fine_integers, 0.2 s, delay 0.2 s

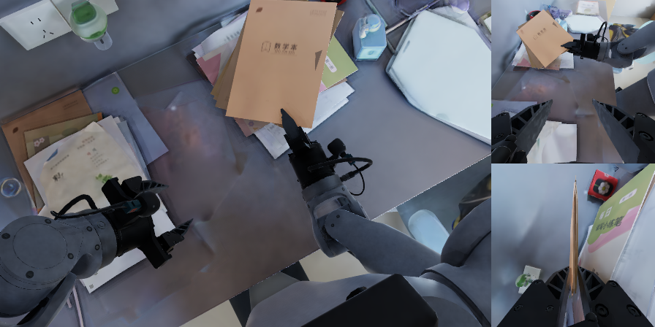R 336 -178 93, 100 -7 -6, -8 -31 -95, 8. L 253 83 199, 10 -60 -79, -99 -16 0, 66. Camera 133 17 837, 20 -11 -97, -47 -88 0
33552,-17767,9349,-14662,11356,-14518,789,25315,8348,19916,20071,-17036,6907,6576

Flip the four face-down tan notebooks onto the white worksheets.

33887,-17701,8489,-14019,12113,-13791,0,25314,8348,19925,20083,-17030,6924,6655
